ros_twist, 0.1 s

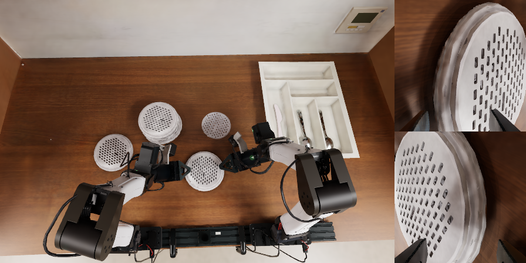R 240 -84 33, -8 74 -67, 30 -62 -72, 47. L 226 70 32, 17 -72 -67, -9 -69 72, 41. Camera 35 45 931, 36 -3 -93, -3 -100 2

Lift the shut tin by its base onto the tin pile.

right_twist: {linear: {x: -0.019, y: 0.030, z: -0.005}, angular: {x: -0.02, y: -0.01, z: 0.12}}
right_gripper: {position: 0.046}
left_twist: {linear: {x: -0.020, y: -0.022, z: -0.002}, angular: {x: 0.00, y: 0.00, z: -0.09}}
left_gripper: {position: 0.042}
